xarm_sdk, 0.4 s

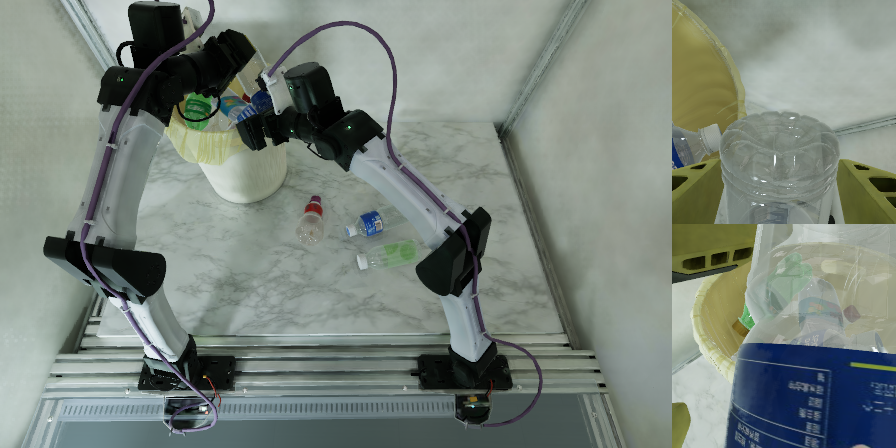R 432 124 350, 60 69 -41, 72 -69 -10, 93. L 492 164 429, 81 -43 -40, 0 -68 73, 57. Camera -110 -9 851, 51 -1 -86, -1 -100 1
right.set_servo_cartesian([432.1, 123.9, 349.9, -165.8, -65.0, 33.4])
right.set_gripper_position(849)
left.set_servo_cartesian([492.2, 163.6, 429.0, 118.5, -33.6, 45.2])
left.set_gripper_position(519)

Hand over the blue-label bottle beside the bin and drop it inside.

right.set_servo_cartesian([381.6, 3.7, 376.9, -164.6, -61.9, 19.2])
right.set_gripper_position(850)
left.set_servo_cartesian([535.0, 208.7, 485.6, 107.4, -49.6, 57.9])
left.set_gripper_position(153)
